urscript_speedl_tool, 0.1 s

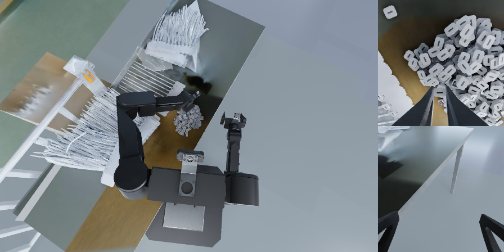R 279 1139 424, 9 36 93, 100 0 -10, 99. L -11 1155 477, -3 99 11, 62 11 -78, 15. Camera 1212, 1 96 29, 100 -1 0

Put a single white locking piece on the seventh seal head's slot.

speedl(in_tool([0.000, 0.000, 0.000, 0.00, 0.00, 0.00]), a=5) # right
rq_move(2) # right
speedl(in_tool([0.016, -0.142, 0.025, -0.13, -0.05, -0.33]), a=5) # left
rq_move(220) # left
